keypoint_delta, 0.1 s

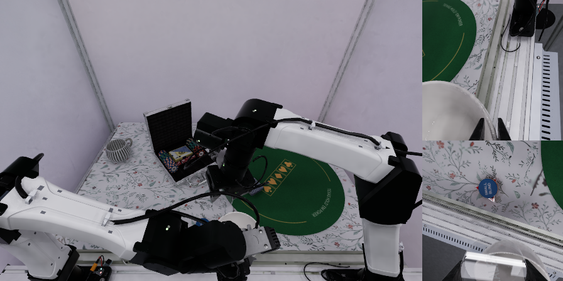R 30 444 301, -19 98 -4, 94 19 27, 56. L 90 504 179, 72 66 22, 19 11 -97, 13. Camera 656, 0 64 77, 100 0 0

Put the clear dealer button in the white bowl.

R531484475510500488493497466 L500500500498498512503501488
